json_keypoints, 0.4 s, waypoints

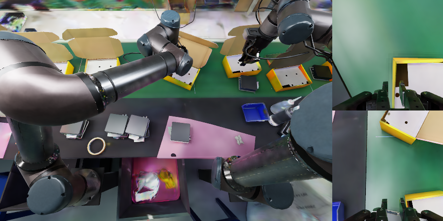R 569 -406 208, 0 6 -100, 100 0 0, 22. L 601 -29 100, 1 0 -100, 89 -45 1, 21. Camera 80 1 750, 38 -2 -92, -2 -100 1
{"right": {"points": [569.8, -414.0, 327.9, 548.3, -406.3, 208.2, 590.7, -406.4, 208.0]}, "left": {"points": [599.9, -28.9, 220.2, 619.2, -38.5, 100.4, 582.9, -20.3, 100.0]}}

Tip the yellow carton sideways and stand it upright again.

{"right": {"points": [570.0, -413.7, 328.6, 548.5, -406.0, 208.9, 590.9, -406.0, 208.8]}, "left": {"points": [604.0, -20.8, 175.5, 623.1, -29.7, 55.7, 587.3, -10.9, 55.4]}}
